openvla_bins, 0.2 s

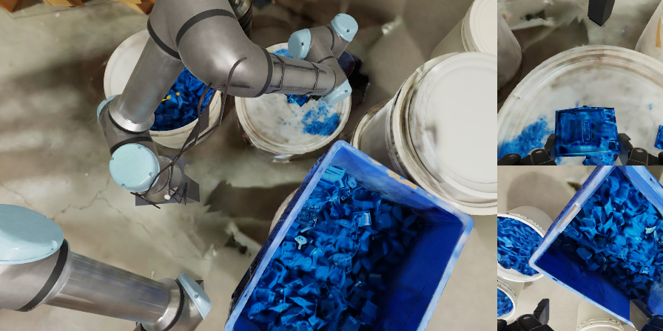R 120 431 429, 49 12 87, -11 -97 19, 87. L 197 -268 1053, -23 39 89, -70 -70 12, 68. Camera 1434, 0 -19 -98

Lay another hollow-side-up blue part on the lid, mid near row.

128 128 128 128 128 128 254 104 121 159 127 122 108 80
